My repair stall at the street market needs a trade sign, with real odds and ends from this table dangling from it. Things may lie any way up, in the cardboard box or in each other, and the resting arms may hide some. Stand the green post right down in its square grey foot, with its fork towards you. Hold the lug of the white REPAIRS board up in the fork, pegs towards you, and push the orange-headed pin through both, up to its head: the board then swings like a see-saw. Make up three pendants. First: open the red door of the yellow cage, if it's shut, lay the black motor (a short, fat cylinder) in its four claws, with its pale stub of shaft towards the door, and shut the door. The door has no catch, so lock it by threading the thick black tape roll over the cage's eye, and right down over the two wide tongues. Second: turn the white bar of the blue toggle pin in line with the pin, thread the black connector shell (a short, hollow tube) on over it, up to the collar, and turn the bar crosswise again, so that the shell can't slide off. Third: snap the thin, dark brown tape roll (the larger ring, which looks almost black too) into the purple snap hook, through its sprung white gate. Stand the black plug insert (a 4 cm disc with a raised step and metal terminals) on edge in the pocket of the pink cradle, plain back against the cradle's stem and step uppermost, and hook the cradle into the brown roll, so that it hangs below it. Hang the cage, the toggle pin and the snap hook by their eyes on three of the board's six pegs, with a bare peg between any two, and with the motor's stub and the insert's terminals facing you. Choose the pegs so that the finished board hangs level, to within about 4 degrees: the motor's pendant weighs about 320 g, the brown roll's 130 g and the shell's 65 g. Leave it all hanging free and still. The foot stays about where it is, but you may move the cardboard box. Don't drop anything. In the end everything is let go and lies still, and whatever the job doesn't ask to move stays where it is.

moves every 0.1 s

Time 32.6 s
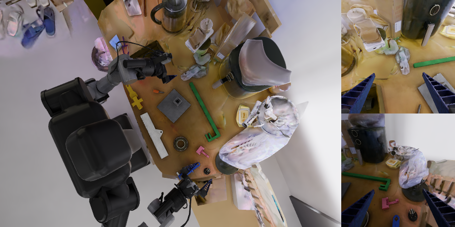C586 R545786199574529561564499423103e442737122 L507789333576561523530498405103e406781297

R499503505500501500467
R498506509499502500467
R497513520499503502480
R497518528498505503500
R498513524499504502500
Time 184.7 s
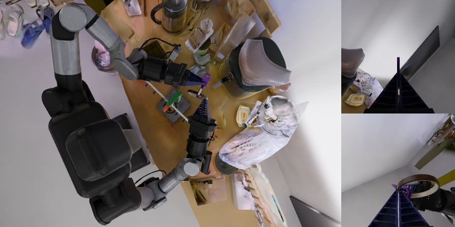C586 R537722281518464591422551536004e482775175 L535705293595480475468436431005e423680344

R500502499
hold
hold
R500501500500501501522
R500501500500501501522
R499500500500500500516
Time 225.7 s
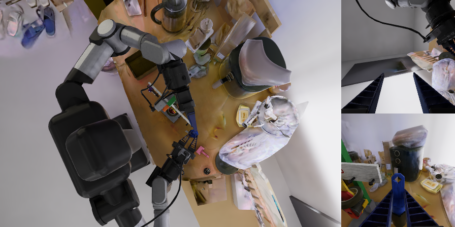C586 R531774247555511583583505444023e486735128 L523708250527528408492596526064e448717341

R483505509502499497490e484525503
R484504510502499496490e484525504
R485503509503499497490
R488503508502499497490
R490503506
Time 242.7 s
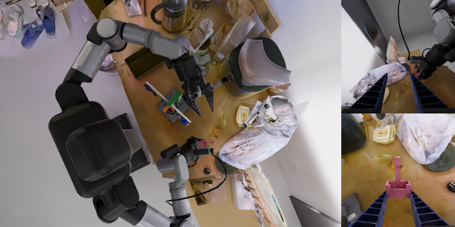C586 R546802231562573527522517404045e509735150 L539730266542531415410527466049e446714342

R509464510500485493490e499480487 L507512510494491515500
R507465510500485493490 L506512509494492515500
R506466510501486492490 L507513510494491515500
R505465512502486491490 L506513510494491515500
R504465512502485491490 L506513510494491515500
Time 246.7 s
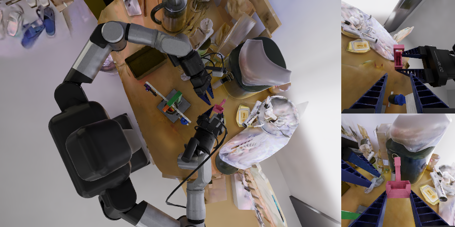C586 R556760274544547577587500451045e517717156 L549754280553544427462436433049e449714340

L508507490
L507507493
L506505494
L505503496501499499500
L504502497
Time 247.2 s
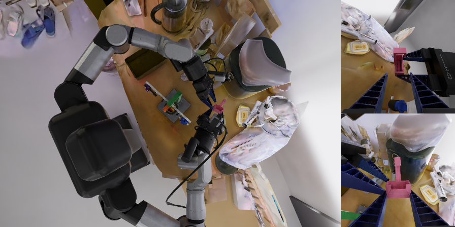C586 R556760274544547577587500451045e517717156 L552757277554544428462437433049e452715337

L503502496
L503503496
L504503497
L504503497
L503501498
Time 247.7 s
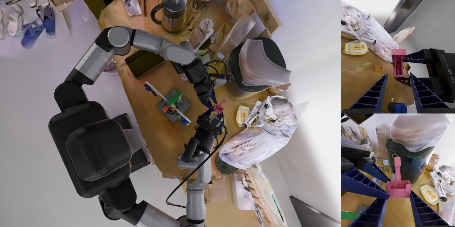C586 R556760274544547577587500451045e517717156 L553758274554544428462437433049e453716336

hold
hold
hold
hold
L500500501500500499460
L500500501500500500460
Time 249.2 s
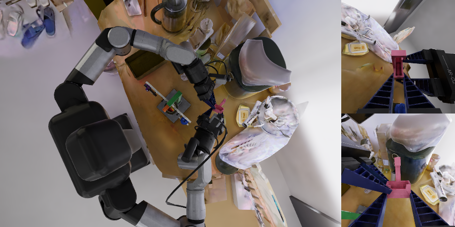C586 R556760274544547577587500451047e517717156 L554758275554544428461437433020e453716336

R500500499500500500524
R500500499500500500520
hold
hold
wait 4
R497496494
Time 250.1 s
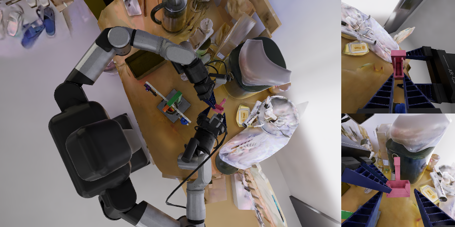C586 R556759273544547577587500451068e517716155 L554758275554544428461437433020e453716336

R494493489
R489492480499500501500
R485493472498500502500
R491495482
R491503482498501502500
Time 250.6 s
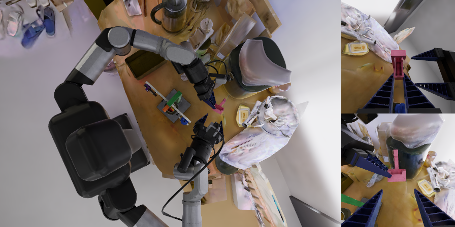C586 R551756263543549576587500450068e512709146 L554758275554544428461437433019e453716336

R489508473496502504500
R490509471496502504500
R492512473496501504500
R493518471495502505500
R494521468495503505500
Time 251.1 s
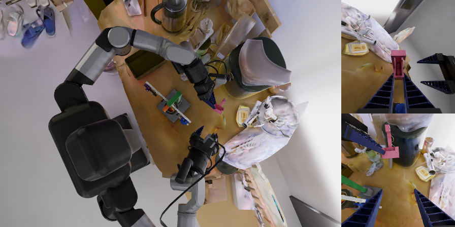C586 R547762248542558570585503447068e505702138 L554758275554544428461437433019e453716336

R495514480497501503500
R498515481496501503500
R498519476496502504500
R499524469495503504500
R499517480497502503500
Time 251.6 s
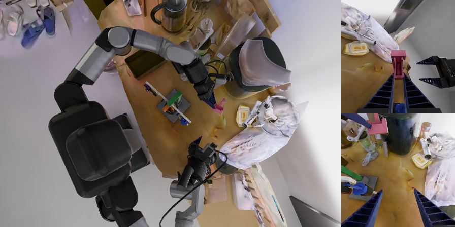C586 R546771237540565565583505445068e499698134 L554758275554544428461437433019e453716336

R500517481497502503500
R501521476496502503500
R503526470495503504500
R502517481497502503500
R503518481497501503500
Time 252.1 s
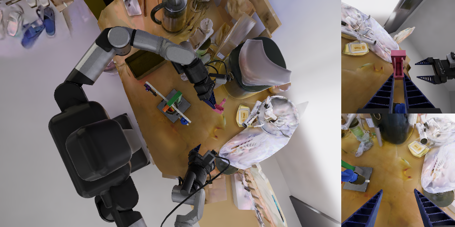C586 R546780227537570560582506443068e497696133 L554758275554544428461437433019e453716336

R504522477496501503500
R505527470495503504500
R503518481497502502500
R504518481497501502500
R505523477497501503500
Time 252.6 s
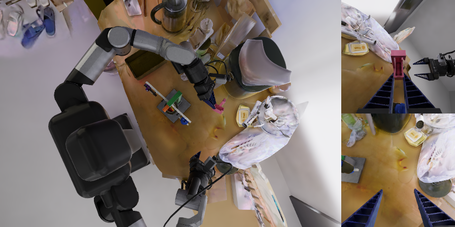C586 R547791216535575556581506441068e496697132 L554758275554544428461437433019e453716336

R506528472496502503500
R504519482497502502500
R504519483497502502500
R505524479496501502500
R505529473495501503500
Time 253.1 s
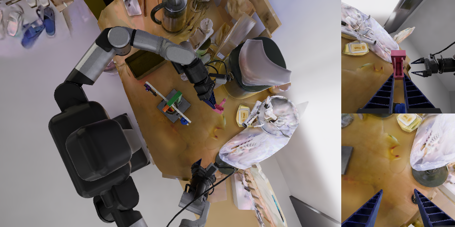C586 R549802205533580550580505440068e497700132 L554758275554544428461437433019e453716336

R504519483497501502500
R505519483497502501500
R505525480497502501500
R505529475496502501500
R504520483497501501500
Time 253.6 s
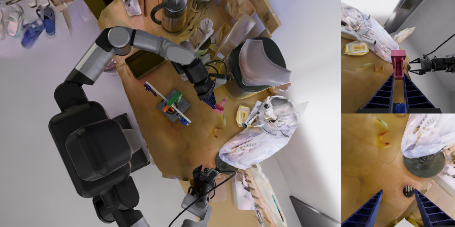C586 R552813196532583545578503438068e498705132 L554758275554544428461437433019e453716336

R503516487e499512498
R503515488498501500500e498512498
R502515487498502501500
R502511491498501500500
R502509492
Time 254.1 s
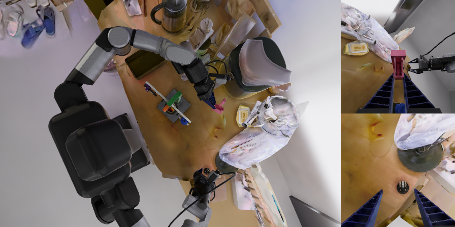C586 R553819190533585542578501437068e498709132 L554758275554544428461437433019e453716336

R501508494
R501506495
R500506496
R500506496
R500507495499501501500
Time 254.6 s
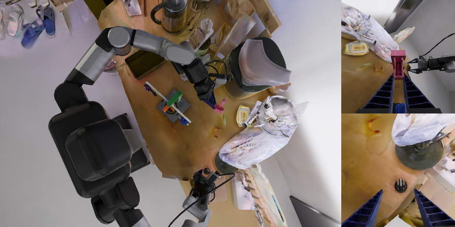C586 R553822189533585542577501437068e498710132 L554758275554544428461437433019e453716336

R501507494
R500505496
R500503498
hold
hold
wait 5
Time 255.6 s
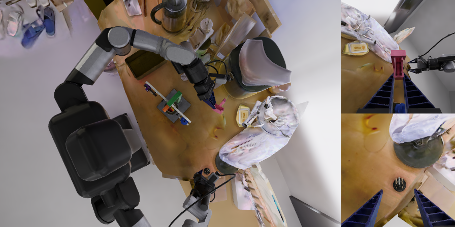C586 R553823187533585541577501436068e499712132 L554758275554544428461437433019e453716336

R502506501499500500485
R503512502498500500485
R504513504498500500491
R505511505
R505509505
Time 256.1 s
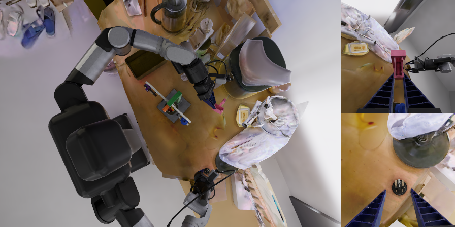C586 R554829189532586539577500436053e500716133 L554758275554544428461437433019e453716336

R505506503
R504505502
R503504502
R502504502
R503504502
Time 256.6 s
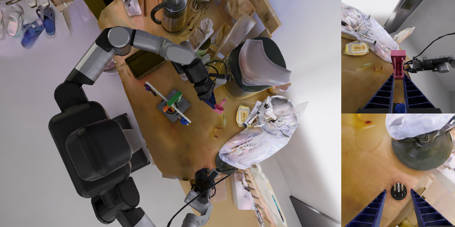C586 R556832190533586539577500436053e501719135 L554758275554544428461437433019e453716336

R503505503
R502503503
hold
hold
hold
hold
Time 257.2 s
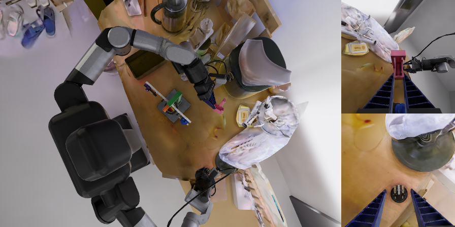C586 R556833190532586539577500436053e502721135 L554758275554544428461437433019e453716336

R501499500500500500460
R501500500500500500460
R500500500499500500461
R500500500500500501478
R499500500500500501478
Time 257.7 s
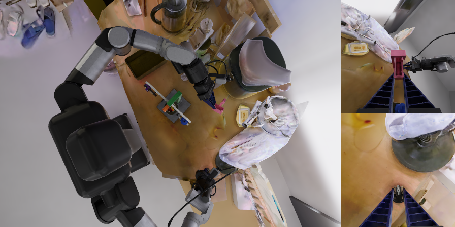C586 R557833190532587538577500436023e502721135 L554758275554544428461437433019e453716336

R500500499500500500478
hold
hold
hold
hold
R499497500
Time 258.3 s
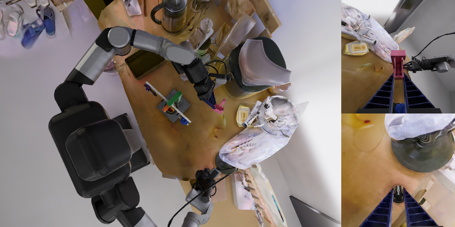C586 R557833190532587539577500436023e502720135 L554758275554544428461437433019e453716336

R500494500
R500486503
R500478506501499499490
R499468515503498497490
R497463521505498496490
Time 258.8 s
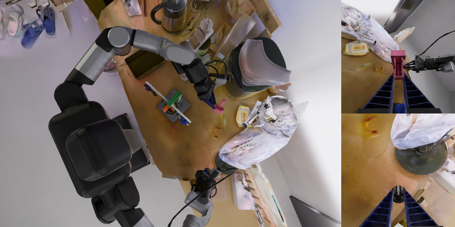C586 R556823193533585541577500437023e500714134 L554758275554544428461437433019e453716336

R496459533508496495490
R495458538509496494490
R495458541510496493490
R495459542511496493490
R497459541511496493490
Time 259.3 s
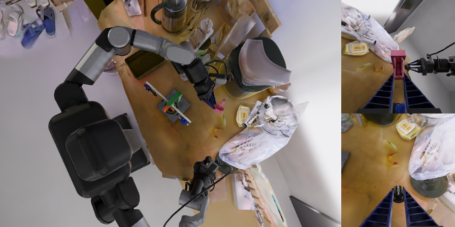C586 R554802213539572557581501442023e498707132 L554758275554544428461437433019e453716336

R498458542511496492490
R499459542511496492490
R498460542511496493490
R499459542511497493490
R499459542511497493490
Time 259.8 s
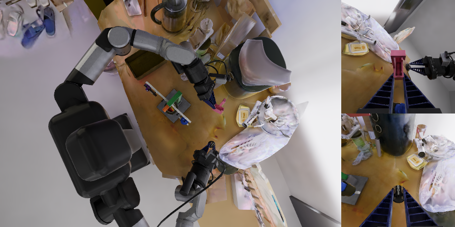C586 R554781234544554571585501447023e498710132 L554758275554544428461437433019e453716336

R500458542511497493490
R501458541510497493490
R502457542511497493490e508527509
R502457542511498493490e510531512
R503459542511498494490
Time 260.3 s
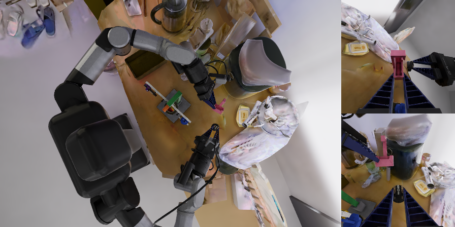C586 R555761255546535582587500451023e502721136 L554758275554544428461437433019e453716336

R503457543511498493490
R504463537509499494490
R503468533508499495490
R503478522505499497490
R502487513503500498490
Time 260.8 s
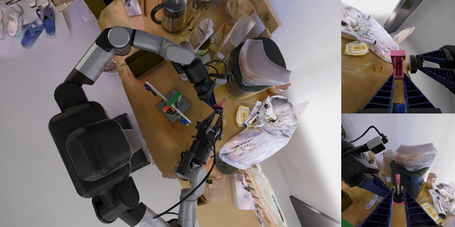C586 R555745271546520586588499453023e508731146 L554758275554544428461437433019e453716336

R502494505
R501498502
R501498500
R501498500
R501498500
R501498500
R501498500
R501498500
R501498500
hold
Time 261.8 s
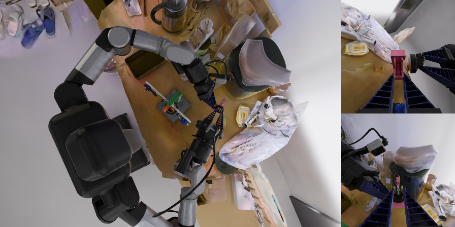C586 R556744272547519586588499453023e509732147 L554758275554544428461437433019e453716336

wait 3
R501501502
R501501504
R502504506
R503505507500500499490
R504507506
